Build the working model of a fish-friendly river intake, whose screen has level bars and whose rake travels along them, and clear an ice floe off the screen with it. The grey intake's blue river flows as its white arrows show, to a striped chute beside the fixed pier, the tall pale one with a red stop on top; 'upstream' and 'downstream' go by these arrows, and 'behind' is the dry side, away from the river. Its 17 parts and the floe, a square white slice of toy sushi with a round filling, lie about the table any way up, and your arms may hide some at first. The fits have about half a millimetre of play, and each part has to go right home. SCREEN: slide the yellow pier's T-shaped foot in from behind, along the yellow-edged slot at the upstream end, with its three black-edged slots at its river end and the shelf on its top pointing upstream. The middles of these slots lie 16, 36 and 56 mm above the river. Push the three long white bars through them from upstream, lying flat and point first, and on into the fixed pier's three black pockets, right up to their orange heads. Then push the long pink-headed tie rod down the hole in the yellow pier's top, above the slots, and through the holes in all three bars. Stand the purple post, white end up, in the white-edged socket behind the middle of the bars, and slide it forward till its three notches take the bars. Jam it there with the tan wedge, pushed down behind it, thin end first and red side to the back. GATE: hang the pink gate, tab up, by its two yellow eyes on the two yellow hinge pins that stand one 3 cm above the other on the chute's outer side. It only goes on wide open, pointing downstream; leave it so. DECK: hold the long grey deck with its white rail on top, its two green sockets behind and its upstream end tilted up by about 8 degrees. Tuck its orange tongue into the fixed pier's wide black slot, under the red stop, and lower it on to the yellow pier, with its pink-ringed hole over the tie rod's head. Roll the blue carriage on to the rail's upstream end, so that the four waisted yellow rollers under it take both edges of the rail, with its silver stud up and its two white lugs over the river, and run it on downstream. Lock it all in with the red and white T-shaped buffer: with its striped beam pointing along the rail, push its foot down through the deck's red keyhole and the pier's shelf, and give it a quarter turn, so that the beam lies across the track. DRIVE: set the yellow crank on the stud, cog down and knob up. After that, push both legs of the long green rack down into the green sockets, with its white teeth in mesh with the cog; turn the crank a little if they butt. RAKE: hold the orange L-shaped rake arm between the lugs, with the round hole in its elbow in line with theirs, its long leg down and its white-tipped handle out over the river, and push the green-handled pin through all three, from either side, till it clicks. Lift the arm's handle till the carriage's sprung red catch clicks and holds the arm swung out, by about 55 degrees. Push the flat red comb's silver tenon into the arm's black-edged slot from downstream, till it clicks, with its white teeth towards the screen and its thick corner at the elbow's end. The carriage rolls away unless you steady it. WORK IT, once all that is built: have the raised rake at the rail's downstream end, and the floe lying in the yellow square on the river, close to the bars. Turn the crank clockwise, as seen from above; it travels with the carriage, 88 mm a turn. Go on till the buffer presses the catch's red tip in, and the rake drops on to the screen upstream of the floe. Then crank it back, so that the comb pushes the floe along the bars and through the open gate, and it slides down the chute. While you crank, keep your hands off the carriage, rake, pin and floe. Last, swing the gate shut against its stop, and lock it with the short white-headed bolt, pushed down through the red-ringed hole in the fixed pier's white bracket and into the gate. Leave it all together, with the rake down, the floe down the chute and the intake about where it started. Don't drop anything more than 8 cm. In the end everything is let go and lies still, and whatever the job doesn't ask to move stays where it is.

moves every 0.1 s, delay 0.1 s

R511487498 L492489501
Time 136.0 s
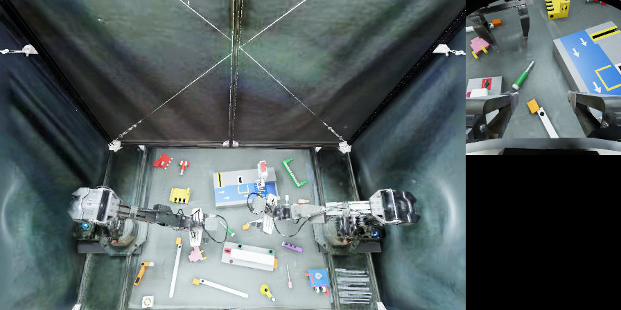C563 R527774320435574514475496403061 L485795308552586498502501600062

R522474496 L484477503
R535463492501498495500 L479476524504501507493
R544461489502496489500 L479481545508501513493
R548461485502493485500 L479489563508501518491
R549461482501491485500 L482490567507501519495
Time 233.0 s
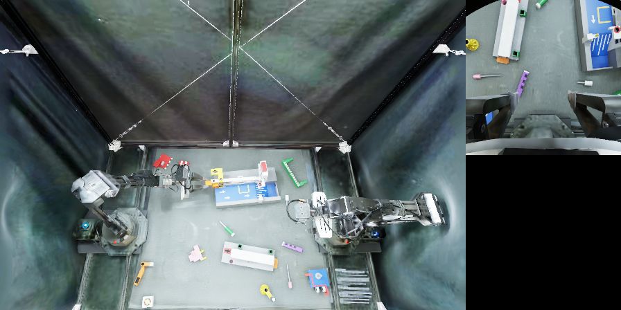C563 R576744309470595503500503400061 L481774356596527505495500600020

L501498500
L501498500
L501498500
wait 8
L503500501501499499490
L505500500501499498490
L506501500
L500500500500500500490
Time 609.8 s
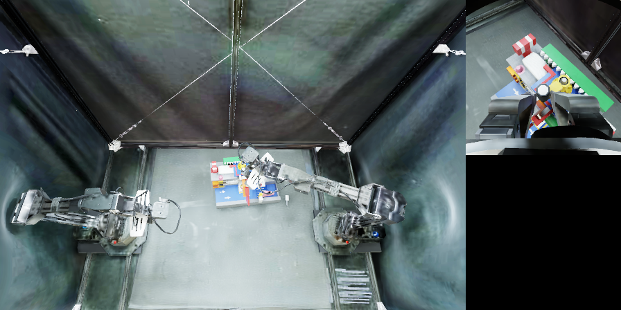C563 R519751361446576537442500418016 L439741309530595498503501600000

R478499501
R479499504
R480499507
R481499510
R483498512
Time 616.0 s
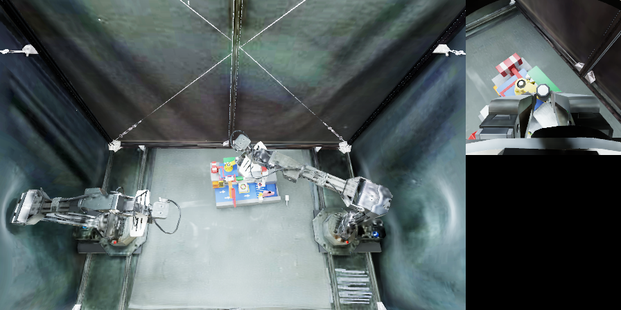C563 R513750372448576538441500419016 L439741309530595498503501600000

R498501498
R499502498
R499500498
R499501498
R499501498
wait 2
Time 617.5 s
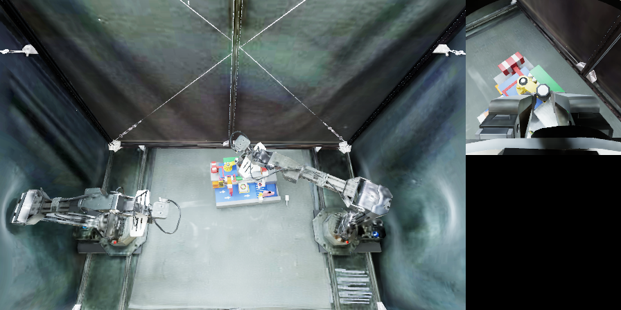C563 R513750372447577537442500419016 L439741309530595498503501600000

R495499521
R492498522
R490498521
R487499516
R486498511
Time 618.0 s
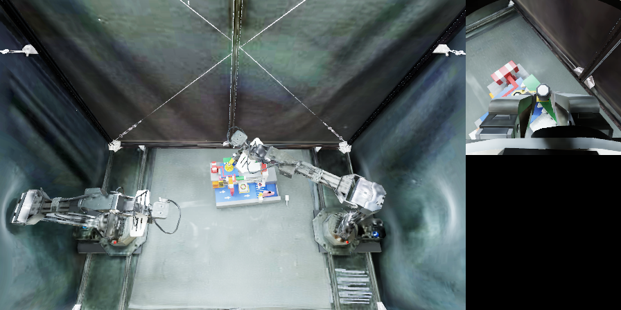C563 R510750377448577537442499419016 L439741309530595498503501600000

R485499506
R485498502
R486499497
R487499494
R490500488
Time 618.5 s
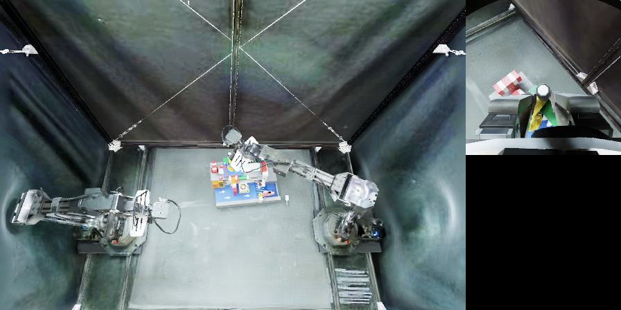C563 R505750378448577537441499419016 L439741309530595498503501600000

R493500484
R497500481
R501501479
R507501481
R510500484
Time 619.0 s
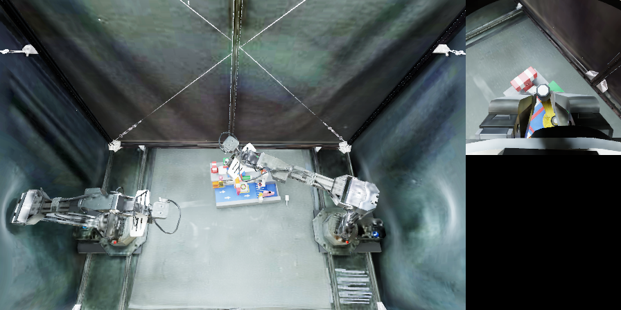C563 R503750370447576537442499419016 L439741309530595498503501600000

R513500485
R515500487
R518501489
R519500491
R521500495
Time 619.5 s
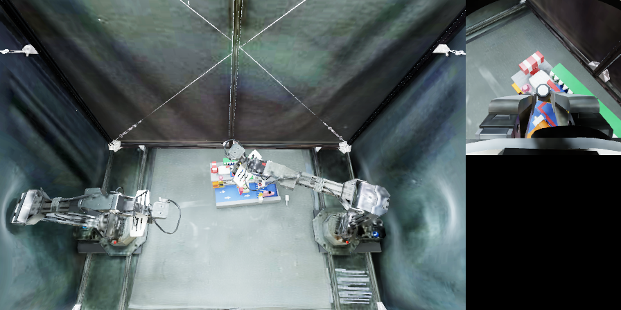C563 R509751363447576537442499418016 L439741309530595498503501600000

R522500498
R522500500
R523500503
R523499505
R523499507
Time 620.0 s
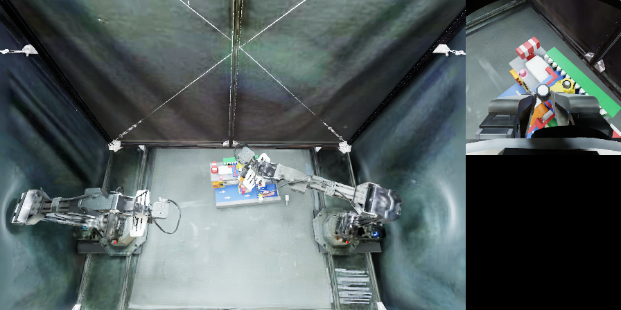C563 R517751360447576537442499418016 L439741309530595498503501600000

R523500508
R523500510
R522500513
R521500514
R515500512
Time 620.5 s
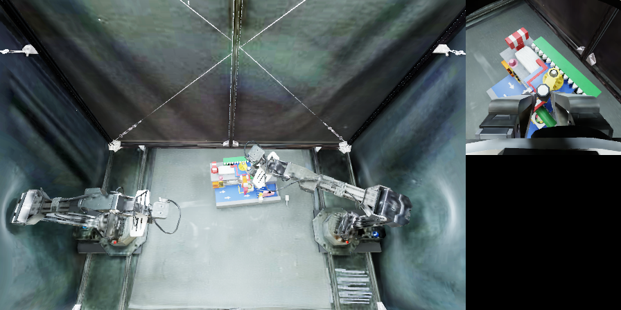C563 R526751362447576536443499418016 L439741309530595498503501600000

R512500513
R511500513
R513500514
R510500513
R508500512
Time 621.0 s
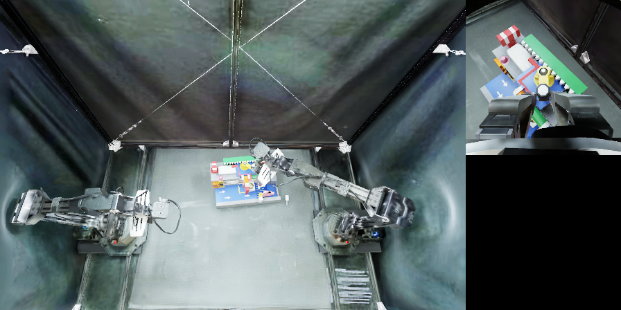C563 R530750365447576536443499418016 L439741309530595498503501600000

R508500512
R509500514
R509501513
R507501512
R506501512
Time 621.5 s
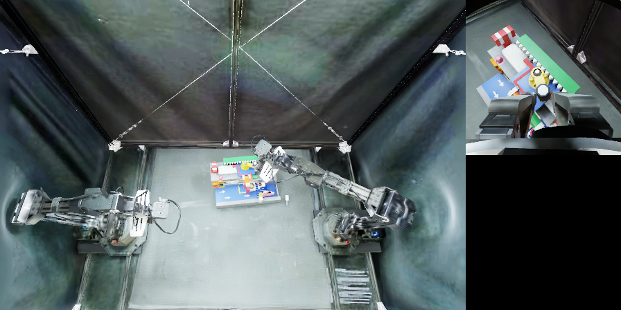C563 R532750367447576536443499418016 L439741309530595498503501600000

R505501511
R504501509
R504501508
R503501507
R503501507
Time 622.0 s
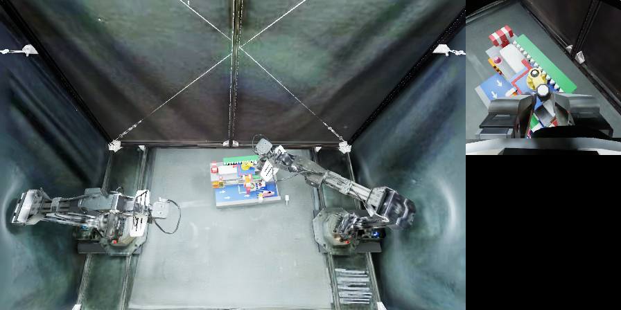C563 R532750368447576536443499418016 L439741309530595498503501600000

R503501507
R503500507
R502500505
R501501503
hold
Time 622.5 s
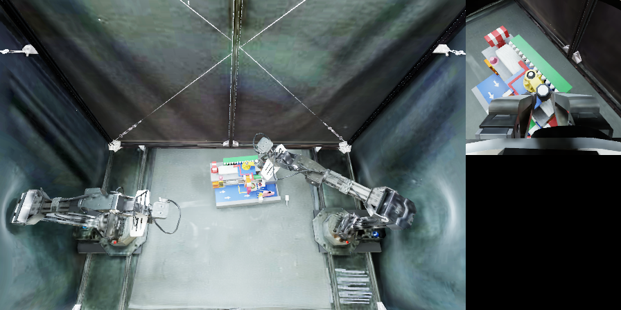C563 R533750370447576537442499419016 L439741309530595498503501600000

hold
hold
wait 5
R499499503
R499498505499499500500
R499498505
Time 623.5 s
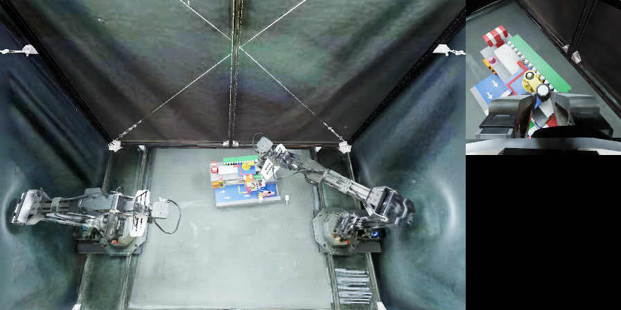C563 R533750370448577537442500418016 L439741309530595498503501600000

R500498506
R500499506
R500499508
R500498505
R499499505
